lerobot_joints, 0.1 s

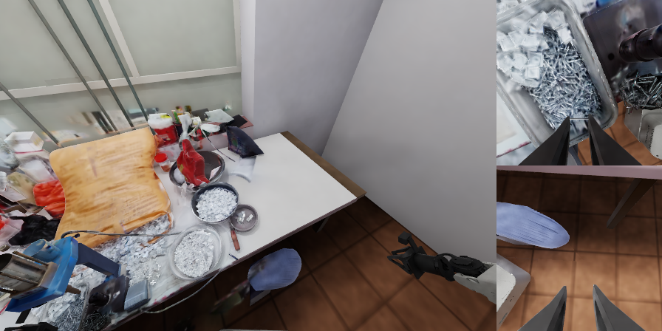R joints 13 -92 38 98 -67 -5 12, 400 -533 110, 47 27 -84, 50 -86 1, 30. L joints -10 10 70 -92 -65 28 97, 152 712 88, 24 -8 -97, 6 -99 9, 21. Torso joints -304. Base. Camera 159 58 833, 74 2 -67, 2 -100 -1
{"right_j1.pos": 12.6, "right_j2.pos": -92.0, "right_j3.pos": 37.9, "right_j4.pos": 98.2, "right_j5.pos": -66.6, "right_j6.pos": -5.0, "right_j7.pos": 11.8, "right_grip.pos": 33, "left_j1.pos": -10.5, "left_j2.pos": 10.0, "left_j3.pos": 69.6, "left_j4.pos": -91.6, "left_j5.pos": -65.3, "left_j6.pos": 28.0, "left_j7.pos": 96.7, "left_grip.pos": 23, "t1.pos": -304.4, "forward.pos": 0.0, "left.pos": 0.0, "turn_left.pos": 0.0}

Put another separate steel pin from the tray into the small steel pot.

{"right_j1.pos": 12.6, "right_j2.pos": -92.0, "right_j3.pos": 37.9, "right_j4.pos": 98.2, "right_j5.pos": -66.6, "right_j6.pos": -5.0, "right_j7.pos": 11.8, "right_grip.pos": 33, "left_j1.pos": -16.3, "left_j2.pos": 9.4, "left_j3.pos": 69.5, "left_j4.pos": -93.8, "left_j5.pos": -53.8, "left_j6.pos": 22.0, "left_j7.pos": 95.3, "left_grip.pos": 19, "t1.pos": -304.4, "forward.pos": 0.0, "left.pos": 0.0, "turn_left.pos": 0.0}
